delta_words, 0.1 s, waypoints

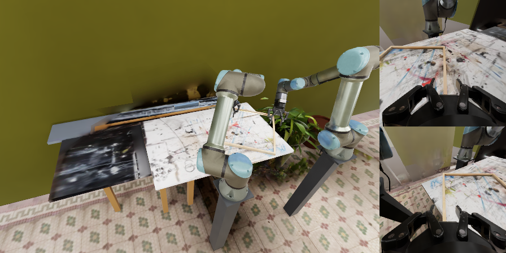R 625 869 1039, -22 70 -68, -95 0 30, 62. L 304 873 1130, -21 70 -68, -96 0 30, 62. Camera 929, 1 66 75, 100 -1 0

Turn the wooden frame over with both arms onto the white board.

R left 9 down 30 near 29 tipaway 0 close 12 L left 7 down 27 near 29 tipaway 0 close 12
